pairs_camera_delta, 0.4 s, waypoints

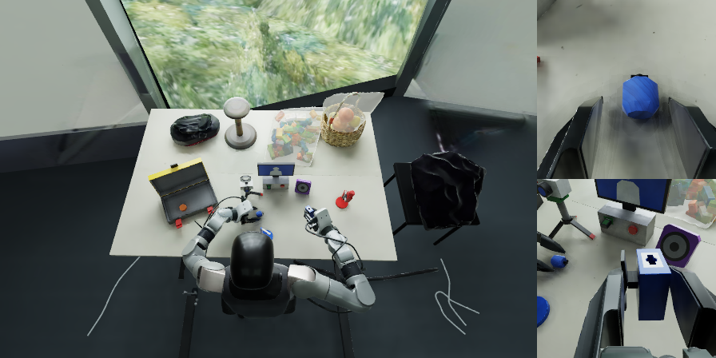R 159 130 1110, -44 -56 70, 88 -41 23, 28. L -49 154 1253, 83 2 56, 30 84 -46, 44. Camera 1193, 0 -47 -88

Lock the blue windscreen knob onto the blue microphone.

R: position x=+1 y=+0 z=+0 rotation rx=-0.5 ry=-0.4 rz=+0.0 grip=-28 | L: position x=+3 y=+1 z=-1 rotation rx=+0.1 ry=+0.4 rz=+0.1 grip=+1
